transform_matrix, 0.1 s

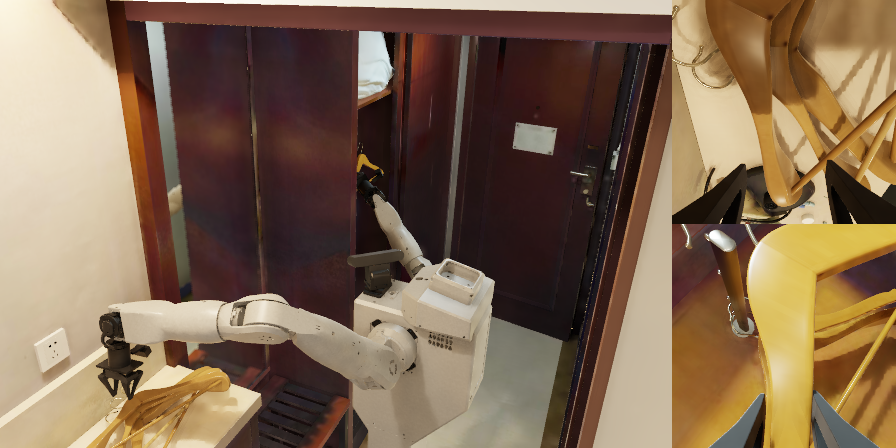R 595 -832 325, 79 -54 28, -12 -59 -80, 27. L 563 638 147, -7 16 -99, -99 -13 5, 50. Base. Head -43 18. Camera -533 1448 1196, 43 -81 -40, -88 -47 0
right matrix: -0.594 -0.124 0.795 0.595 -0.600 -0.590 -0.540 -0.832 0.536 -0.798 0.276 0.325; gripper: 0.027
left matrix: 0.121 -0.990 -0.066 0.563 -0.979 -0.131 0.157 0.638 -0.165 0.046 -0.985 0.147; gripper: 0.050
base: 0.000 0.000 0.000
head: -0.754 0.313

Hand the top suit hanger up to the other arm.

right matrix: -0.593 -0.114 0.797 0.616 -0.607 -0.588 -0.536 -0.831 0.530 -0.801 0.279 0.327; gripper: 0.000
left matrix: 0.122 -0.985 -0.120 0.574 -0.977 -0.140 0.159 0.653 -0.174 0.098 -0.980 0.126; gripper: 0.048
